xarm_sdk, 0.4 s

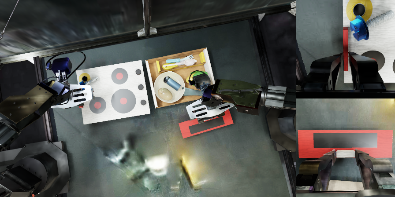R 75 -146 52, -35 -4 -94, -10 100 0, 33. L 217 275 81, 0 0 -100, -2 -100 0, 8. Camera 131 54 767, 7 -2 -100, -19 -98 0
right.set_servo_cartesian([75.3, -146.3, 52.1, -179.9, -20.4, -174.4])
right.set_gripper_position(443)
left.set_servo_cartesian([217.3, 274.9, 81.0, 179.8, -0.1, -1.4])
left.set_gripper_position(102)

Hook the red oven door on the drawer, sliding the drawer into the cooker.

right.set_servo_cartesian([76.2, -144.4, 58.6, -180.4, -20.0, -174.4])
right.set_gripper_position(0)
left.set_servo_cartesian([217.3, 274.9, 80.8, 179.9, -0.1, -1.5])
left.set_gripper_position(0)
